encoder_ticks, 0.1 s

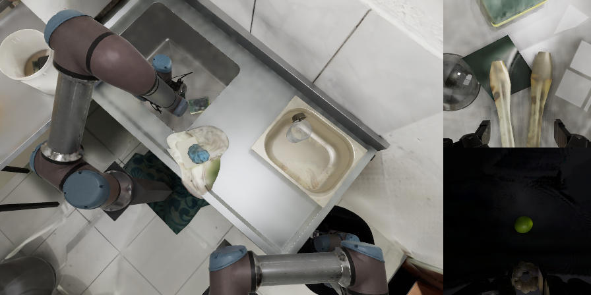R joints 43 3 80 -156 -88 -138, 438 -551 361, -17 24 -96, -99 -4 17, 31. L joints 98 -37 118 -159 -85 -107, 422 508 650, -22 8 -97, -89 -42 16, 78. Camera 264 -24 1893, 13 12 -98, 66 -75 0
2540,2085,2957,269,1045,480,31,3159,1623,3388,244,1084,833,78

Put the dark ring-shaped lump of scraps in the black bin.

2540,2204,2822,285,1045,480,0,3161,1642,3384,228,1084,835,77
